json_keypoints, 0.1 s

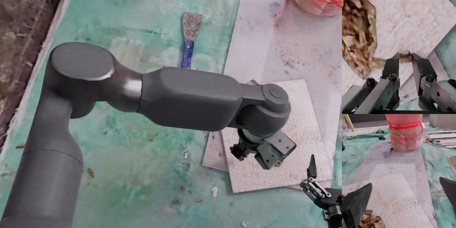R 417 -216 193, 95 14 -26, 15 -99 0, 88. L 411 -37 46, -3 -4 -100, -86 52 0, 17. Camera 93 59 1028, 36 11 -93, 30 -96 0
{"right": {"points": [302.8, -233.1, 225.2, 409.2, -162.3, 193.5, 425.3, -269.3, 193.5]}, "left": {"points": [414.7, -31.6, 166.3, 395.8, -27.2, 46.5, 427.1, -46.1, 46.4]}}

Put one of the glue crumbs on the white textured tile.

{"left": {"points": [415.9, -34.2, 159.1, 403.2, -34.9, 39.4, 420.4, -45.1, 39.3]}}
